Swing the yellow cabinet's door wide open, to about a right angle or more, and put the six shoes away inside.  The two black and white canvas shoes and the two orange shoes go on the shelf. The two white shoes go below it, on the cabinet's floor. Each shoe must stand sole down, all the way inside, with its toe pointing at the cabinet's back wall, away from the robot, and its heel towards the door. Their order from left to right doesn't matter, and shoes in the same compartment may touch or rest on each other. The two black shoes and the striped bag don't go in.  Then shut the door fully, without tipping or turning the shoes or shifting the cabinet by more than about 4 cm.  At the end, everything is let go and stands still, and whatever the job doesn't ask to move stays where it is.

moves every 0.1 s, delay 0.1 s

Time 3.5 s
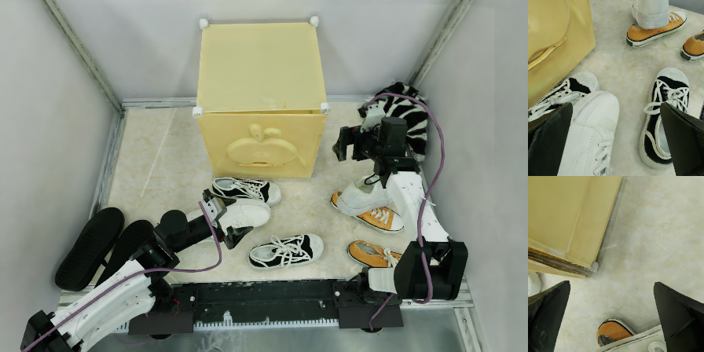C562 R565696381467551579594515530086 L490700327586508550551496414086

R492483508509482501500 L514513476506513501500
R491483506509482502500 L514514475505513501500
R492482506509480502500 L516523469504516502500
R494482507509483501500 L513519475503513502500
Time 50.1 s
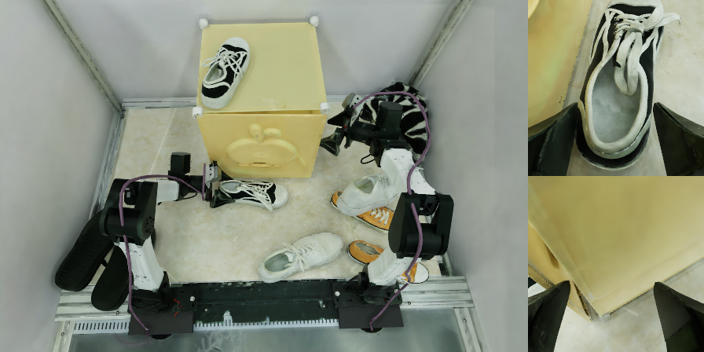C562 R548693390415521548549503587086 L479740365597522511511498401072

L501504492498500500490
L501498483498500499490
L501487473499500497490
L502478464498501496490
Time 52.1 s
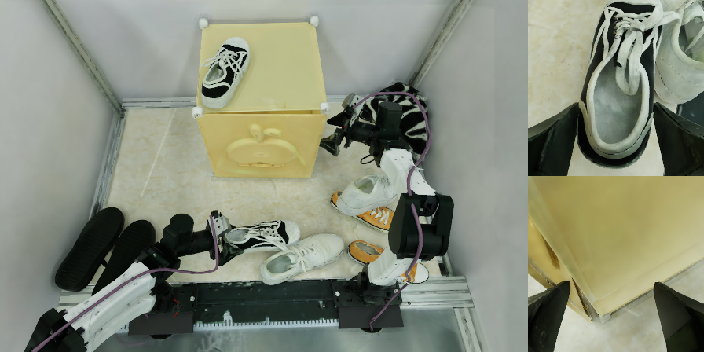C562 R547692390415521548549503587086 L485724318590530532536490407070

R494503480 L523446495514495485490
R496505473 L528440489516495484490
R496503479 L525440492515497483490
R494502478 L526436488513499482490
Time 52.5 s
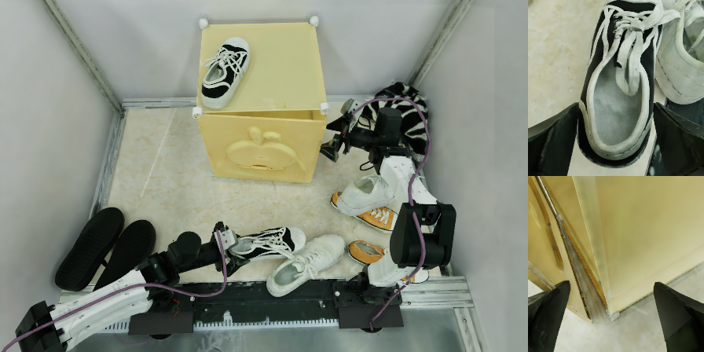C562 R546692384414520548549503587086 L490723309588530536539495408070

R492504476 L527430487512499481490
R493508479 L525431493512499480490
R495506487 L523430498510500479490
R495504486499501499500 L525428494508501478490
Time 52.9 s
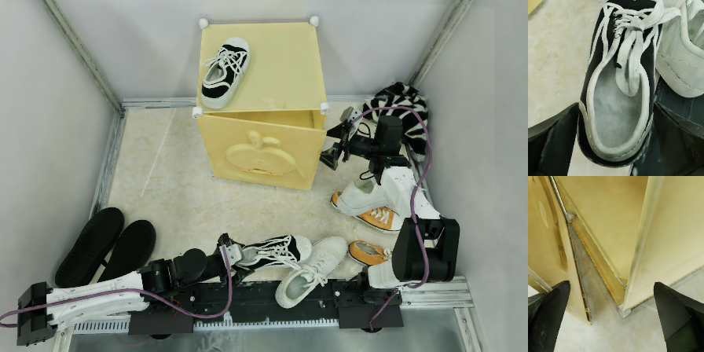C562 R544691378414520547549502587086 L492721303588530537539500408070

R497508489 L523430497508500479490
R497508490 L524428497508501478490
R498507494 L522431501507502478490
R498510496497501499500 L521433502506502478490
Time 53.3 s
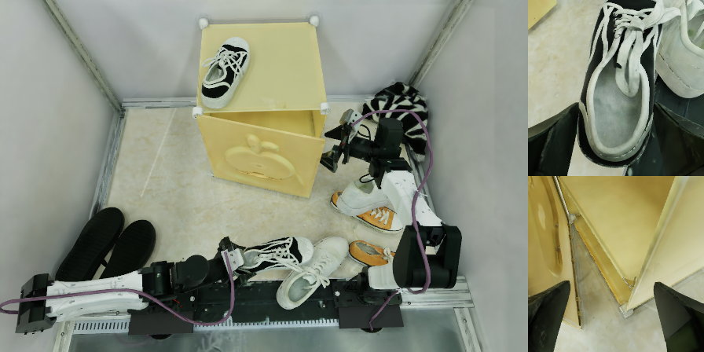C562 R543690375414520548549500587086 L493720301587529539540503408070

R493511485496500499500 L525428489506504477490
R493511484496500499500 L525428488506504477490
R494510485496500499500 L525428490505504477490
R498509492496501499500 L523432494503505477490
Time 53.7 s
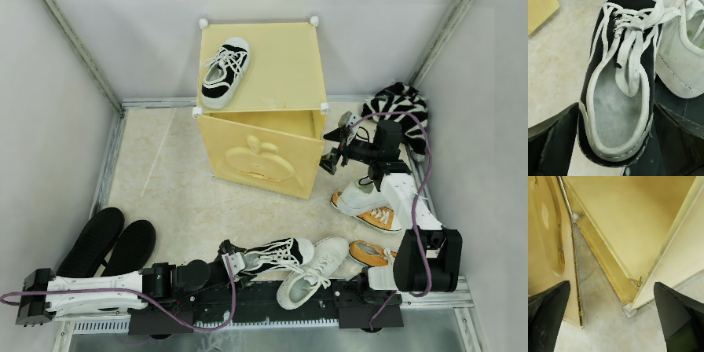C562 R542690373414520547548500588086 L494718299587528540540505409070

R495512485495501499500 L525430485503505478490
R494514485495501499500 L525430486503505478490
R495513486495501499500 L525431487503505478490
R492511480495500499500 L526430480501505477490
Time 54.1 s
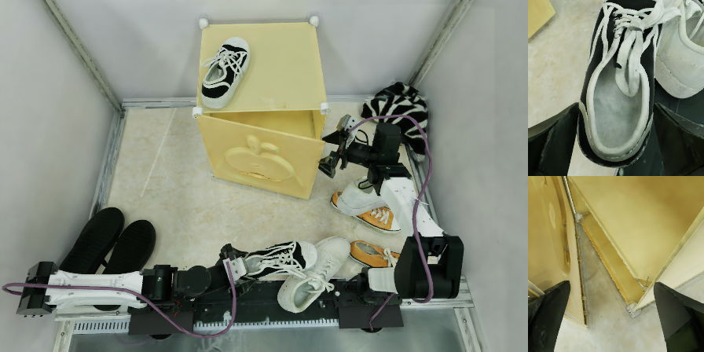C562 R541689370414520547548499588086 L496716296588528538538506408070

R494512484495501499500 L523433486501503478490
R495514485494501499500 L523433487501503478490
R489512479494501498483 L522432483500503478490
R484514470493500498483 L521430478499501478490
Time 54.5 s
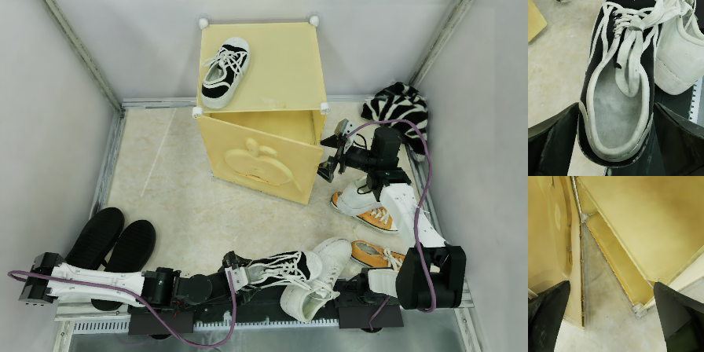C562 R539689367414520546547498588084 L497715290590527534534506406070

R485515472492500498487 L521430480499501478490
R483513468493500498500 L522429477497500478490
R490514479493502498500 L520431490497496478490
R484519473491502497486 L519430494497494477490
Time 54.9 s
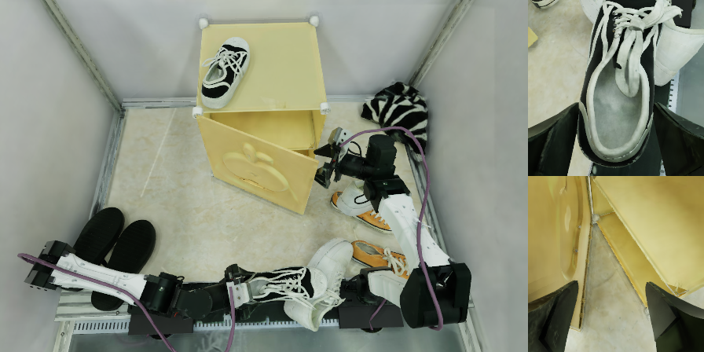C562 R534688358413521544545497589069 L499713281592528528527507404070

R480518469491501496486 L518430494496495477490
R476517464491501496490 L518430495495494477490
R482517472492502496500 L518431498494494477490
R483518475492503496487 L518432503494493476490
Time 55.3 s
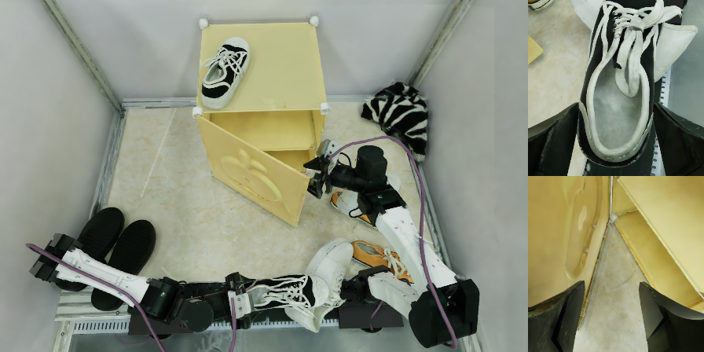C562 R526687348412524540541497591056 L499713276592529526524510403070

R481520476491504495487 L518432508494492476490
R474521471491503495491 L518432509494491476490
R480519477492503495500 L518432509494491476490
R481517481493505495481 L518432509494492476490
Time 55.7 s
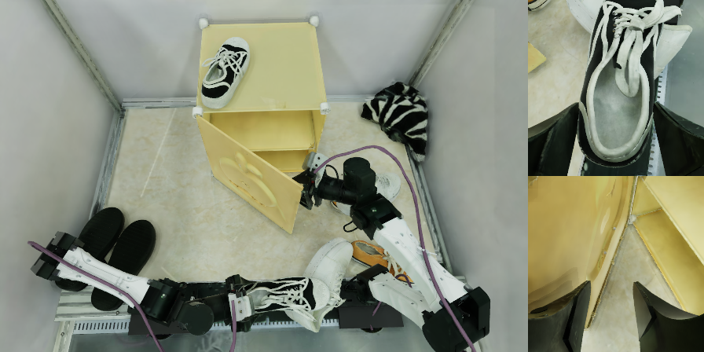C562 R517688339411527537538498593043 L499712275592529526524510403070

R480518483493505495481 L518432509494492476490
R473518479493505495486 L518433509494492476490
R479516483494504496500 L518433509494492476490
R478514488495505496500 L518433509494492476490
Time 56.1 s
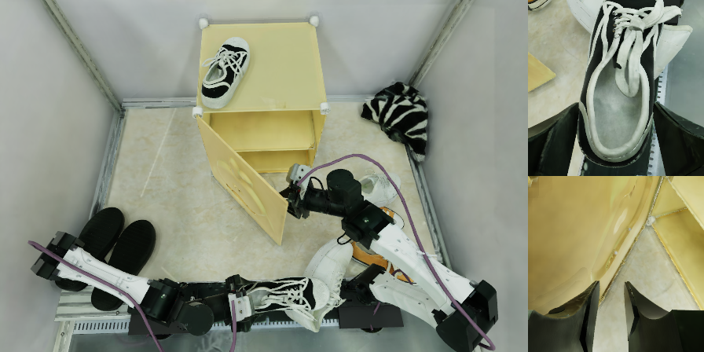C562 R509689330410530533535500594024 L499712275592529526524510403070

R475513491496506496500 L518432509494492476490
R467512488497505497500 L518433509494492476490
R471506491499504498500 L517435507494493476490
R470496498501505501500 L516441506494494478490
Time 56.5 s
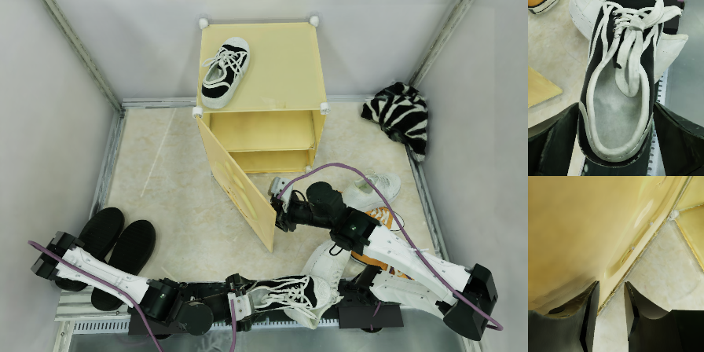C562 R500694322412537529532503595024 L500710276592527527526509404070

R465490502503506504500 L516442506494494478490
R456487500503504505500 L516443504494496478490
R463488499503503505500 L516443503494496478490
R462488503503504505500 L516443503494496478490
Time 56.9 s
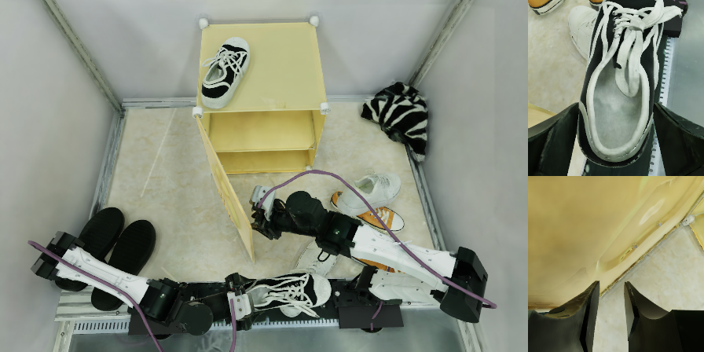C562 R492695319412539529532502595024 L500710276592527529527509404070

R460486506503505507500 L516443503494496478490
R451486504503503507500 L516443503494496478490
R460488504502503507500 L516443503494496478490
R460488507502503507500 L515444503494496479490
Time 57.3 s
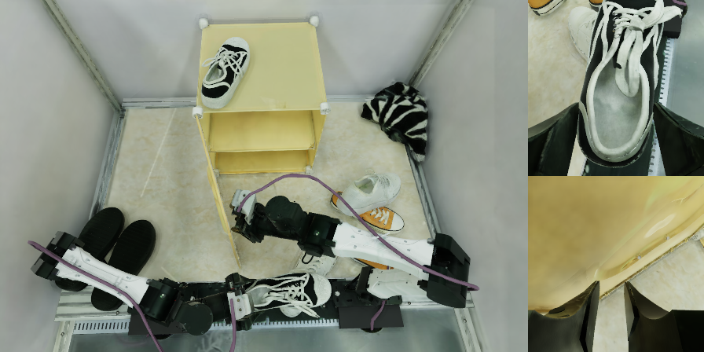C562 R479696317412538528531502595024 L500709276592526529527509404070

R458485509503503508500 L514448503494496480490
R449484509503502509500 L514450503495496481490
R459488507503502507500 L513452503495496481490
R460489509503502507500 L513452503495496481490
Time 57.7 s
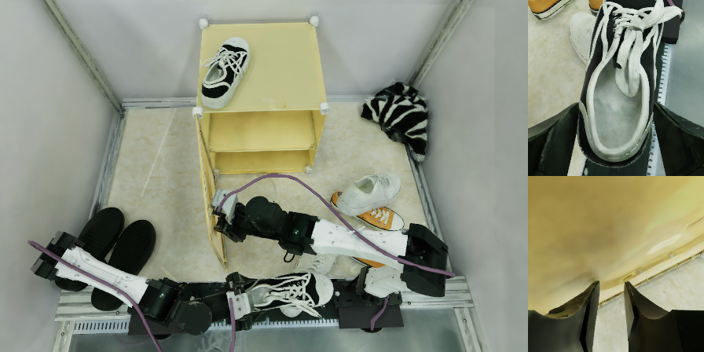C562 R469695318411536528530502595024 L501707276593525529528508404070

R459488513502503507500 L513453503495497481490
R452486516503502508500 L513453503495497481490
R449489517502502508500 L513453502495497481490
R451492518502502507500 L513453502495497482490
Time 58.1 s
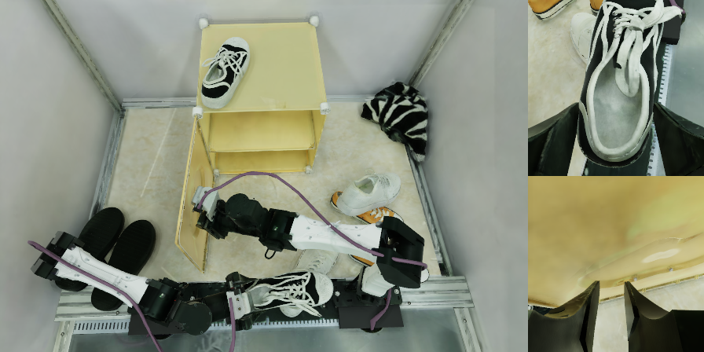C562 R457695320410533527529501596024 L501707276593524529528508404070

R459492516502501507500 L513453502495497482490
R462490517502501507500 L513453502495497482490
R464491518502501507500 L513453502495497482490
R465490520502502506500 L513454502495497482490
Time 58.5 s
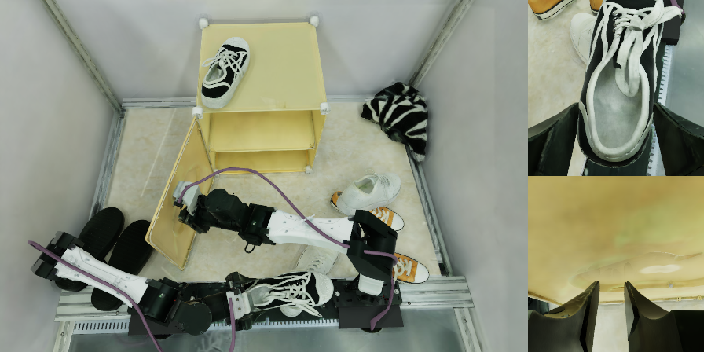C562 R444695325409530528529501596024 L501707276593524529528508404070

R468492520502502506500 L513454503495497482490
R479495513501501504500 L512456502495497482490
R488496509501501503500 L511462503496497484490
R503495501500502502500 L510464502496498485490
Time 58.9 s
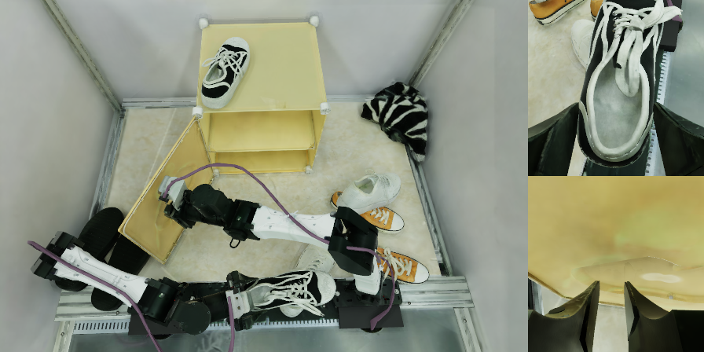C562 R436694328408528528529501596024 L502705276593522529529506404070

R512493495500503502500 L510464502496498485490
R519492489500505501500 L510464502496498485490
R525491487500505501500 L510464502496498485490
R523485487500506502500 L510464502496498485490
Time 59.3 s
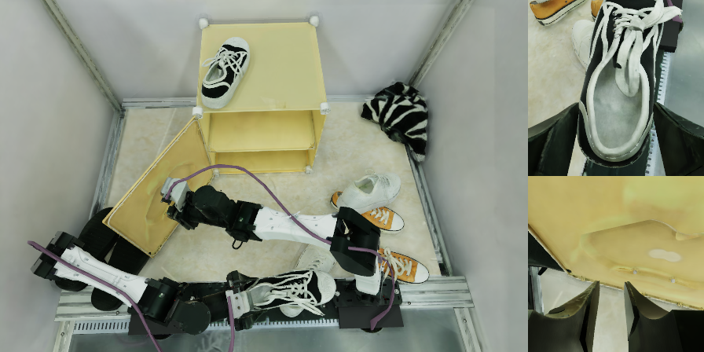C562 R438695327409529528530501595024 L502705276593522530529506404070

R520486488500505502500 L510464502496498485490
R517492491500506501500 L510465501496498485490
R514500495499505500500 L508470500496499487490
R512503496499505499500 L506477499497499490490
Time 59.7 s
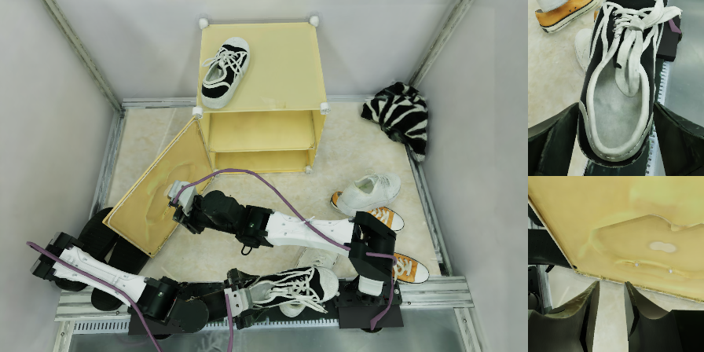C562 R443690323409527531532501595024 L503700277594517531531504405070

R512502496499505499500 L505485499497500493490
R513501495499505499500 L505488498498500494490
R514499494499504499500 L505488498498500494490
R513498494499504500500 L505489497498501494490
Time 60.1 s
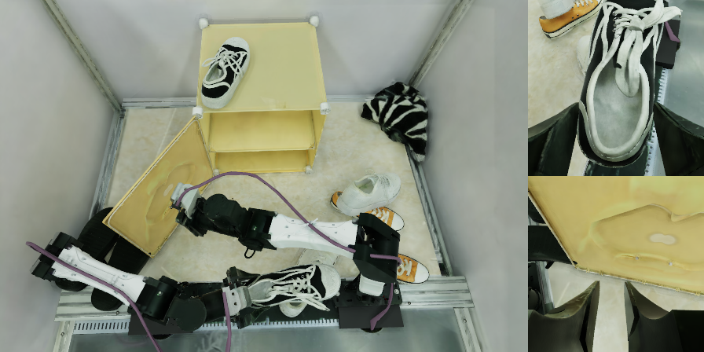C562 R445691322410528532534501594024 L503698278594515532532503405070

R511500496500504500500 L505488497497501494490
R508502498500504499500 L505489497497501494490
R506503499500503499500 L505489497497501494490
R505503500499503499500 L505489496497501494490
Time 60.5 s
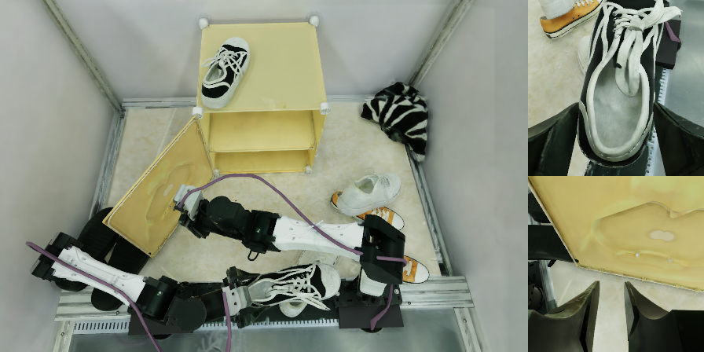C562 R447690320410528533535501594024 L503698278594515532532503405070

R505503500 L505489496497501494490
R505502500 L505489496497501494490
R505502500 L505489496497501494490
R505501500 L505489496497501494490
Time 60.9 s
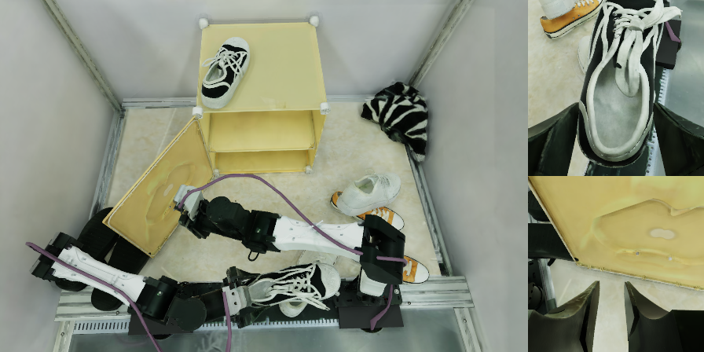C562 R447690320410529533535501594024 L503698278594515532532503405070

R505501500 L504490496497501494490
R505501500 L504492497498501496490
R505501500 L502495497499501497490
R505501501 L501498497
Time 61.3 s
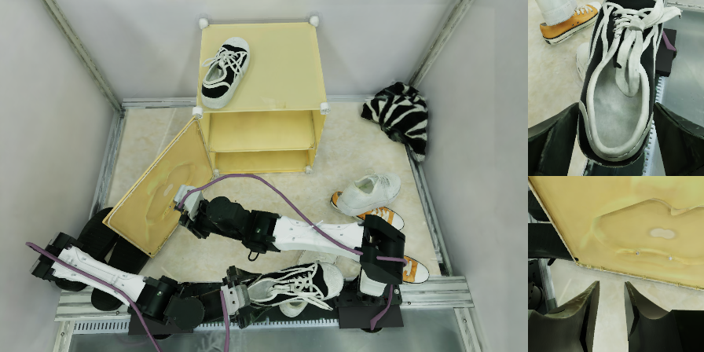C562 R447690320410529533535501594024 L504696278594511532532500405070

R505501500 L501499498
R504501500 L501500498
R504501500
R504501500 L501501498
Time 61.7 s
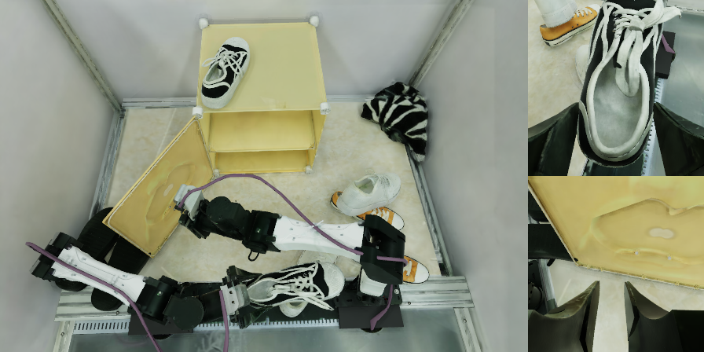C562 R447690321410529534535501594024 L504695278594510532532499405070

R504501500 L500501498
R504501499 L500502498
R503501499 L500502498
R502500499 L500502498
L500502498
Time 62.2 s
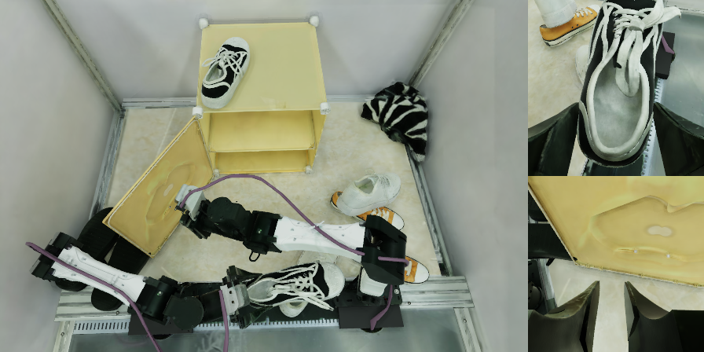C562 R448690321411529535536502593024 L504695278594510532532499405070

L500502498
L500502498
R509501502498503499500 L500502499
R517502505495506498500 L500502499
R530502509491511495500
R540501514487515494500 L500502498
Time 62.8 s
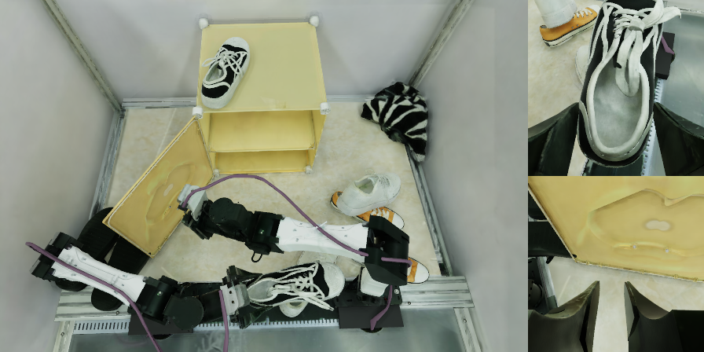C562 R450691320412531536539503592024 L504695278594510532532499405070

R535503514489513494500 L500502499
R539508517487515493500 L500502499
R542514520486517491500 L500502499
R538517517487515491500 L500502498
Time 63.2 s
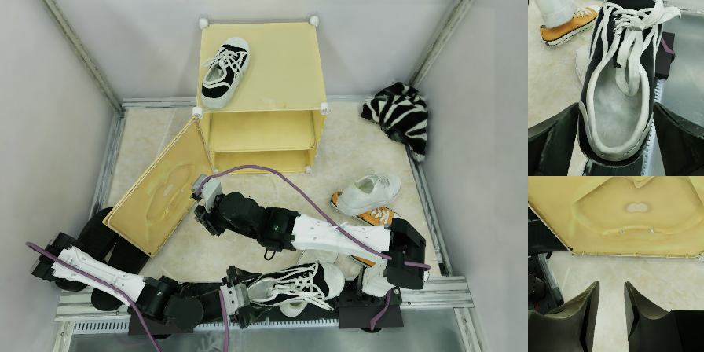C562 R460687323417537542549511586024 L504695278594510532532499405070

R542516517487516491500 L500502498
R545514517487518492500 L500502499
R540514515488516492500 L500502499
R544514517487518492500 L500502499
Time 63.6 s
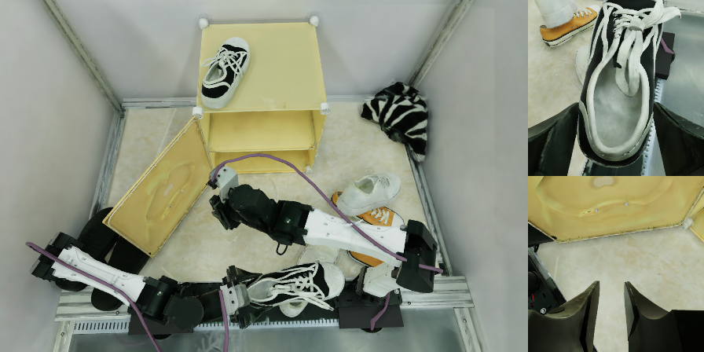C562 R470688327426547549562517577024 L504695278594510532532499405070

R546514517487519492500 L500502499
R541513516488517493500 L500502499
R543510516489519493500 L500502499
R544509516489519494500 L500502499
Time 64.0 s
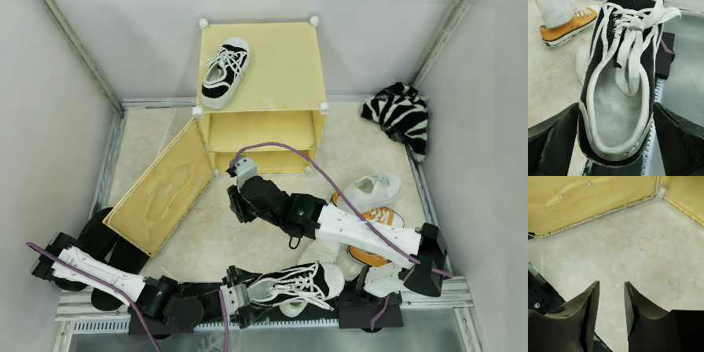C562 R481690331436555554573521565024 L504695278594510532532499405070

R539509514490517494500 L500502499
R542507516490519495525 L500502500
R544505516490521495525 L500502499
R538504514491518495519 L500502499
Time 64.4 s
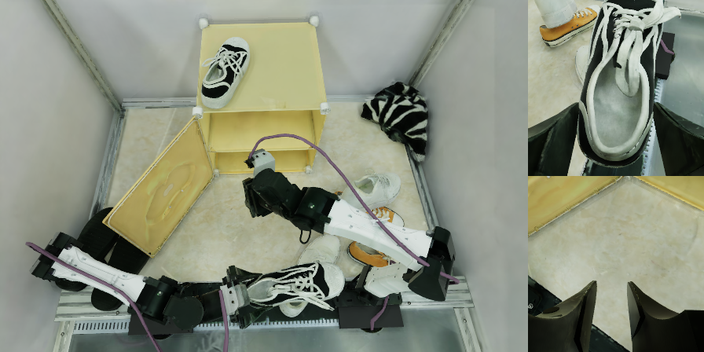C562 R493692335449564558584523548039 L504695278594510532532499405070

R541502514491520495538 L500502499
R543500514491521496537 L500502499
R536497513493518497526 L500502499
R540496515493520497500 L500502499
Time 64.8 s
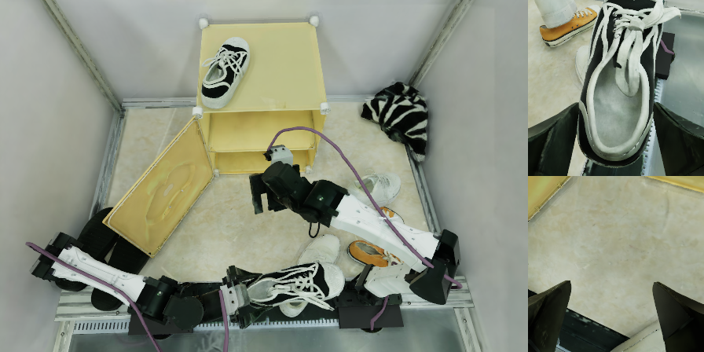C562 R505694339463572559593523530085 L504695278594510532532499405070

R542496514492521497500 L500502500
R535496513493518497500 L500502500
R539497513493520497500 L500502499
R541497511493521496500 L500502499
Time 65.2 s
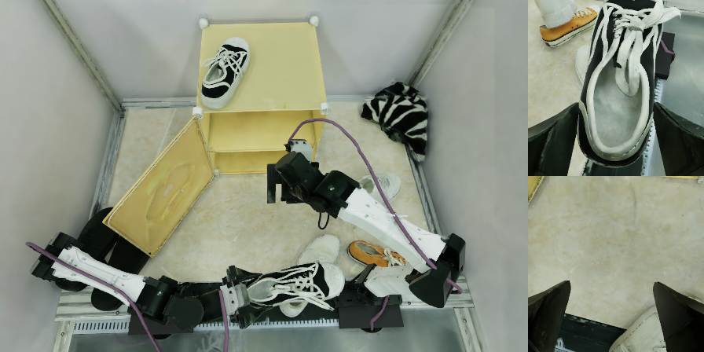C562 R515694343475577559597522511086 L504695278594510532532499405070

R535497510494518497500 L500502499
R540496511494521496500 L500502499
R542496511493522497500 L500502498
R535496509494518497500 L500502498
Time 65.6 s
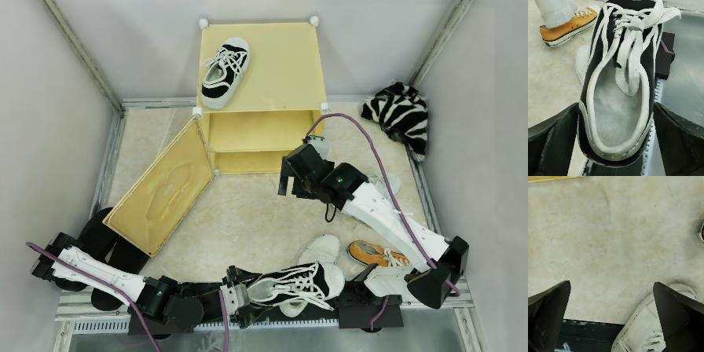C562 R524695345486581558598521495086 L504695278594510532532499405070

R540497510493520497500 L498501508500497501490
R542499509492521496500 L495499517500493501490
R534499508493518496500 L495499516500493501490
R536500509493519496500 L490497527500488501490
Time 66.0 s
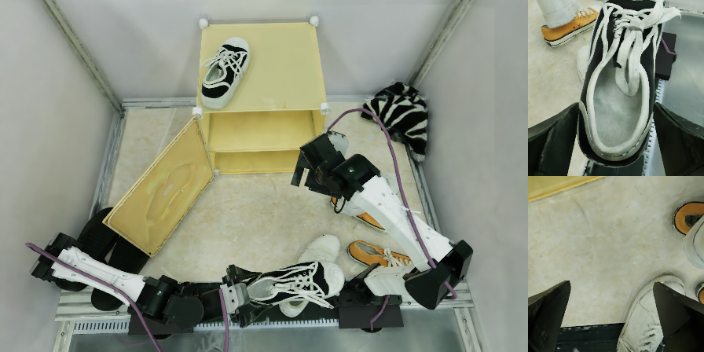C562 R537693348499584554594519472086 L504695279594510534534499406070

R535503507492519496500 L486495535499485502490
R534504507492518496500 L485496537499485502490
R539503509492520496500 L482495541499482502490
R540502508492520496500 L480497540500481502490
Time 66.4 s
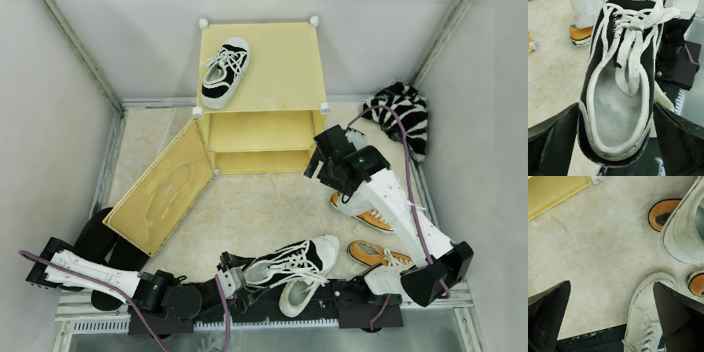C562 R546693351509586550588517455086 L501692289588508546546498411070

R537501507492518496500 L481499535500483502490
R541502507492519497500 L478499538500481502490
R543502507491520497500 L475497539500480502490
R540503506492518497500 L477497534499482502490
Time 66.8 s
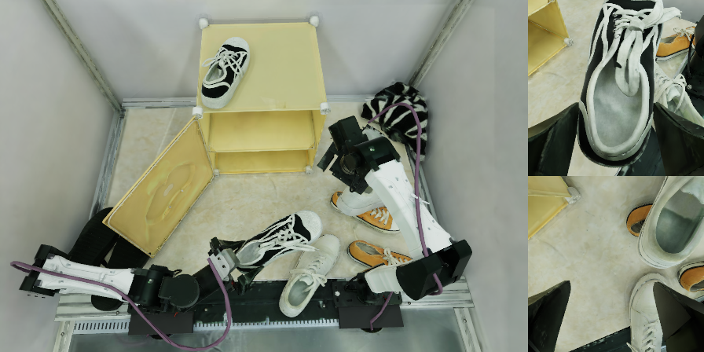C562 R557693354518589543578514439086 L495689300579507561561498421070

R542503506491519497500 L475498534499482501490
R543503505491519498500 L474500533499482501490
R542502505491518498500 L475502530500483502490
R544505504492518498500 L472503531500481502490
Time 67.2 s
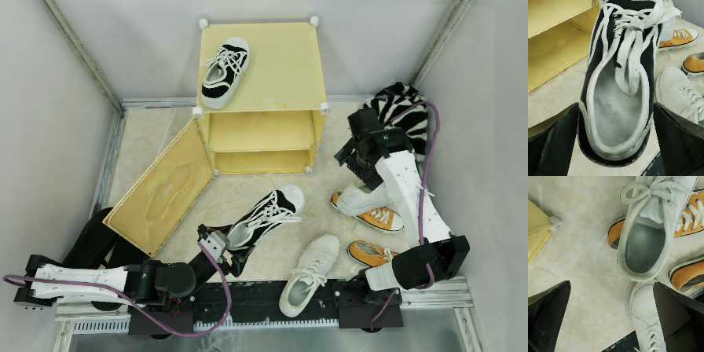C562 R569693356526590534565510425086 L488686311566505575575497434070

R544509502491518498500 L469503532499479502490
R536509501492514498500 L474503526499483503490
R523513500493510499500 L470505526499481503490
R510516498495505499500 L471506523498483503490
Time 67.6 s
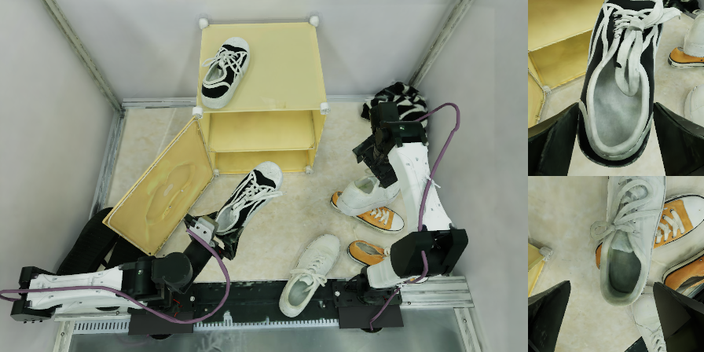C562 R581695358531592525551506414086 L479684321550503586586496450070

R505517497496502499500 L473507521498484502490
R505517497496502499500 L474508519498484503490
R504510499497501498500 L478508514498487503490
R504504501 L481509511497489503490
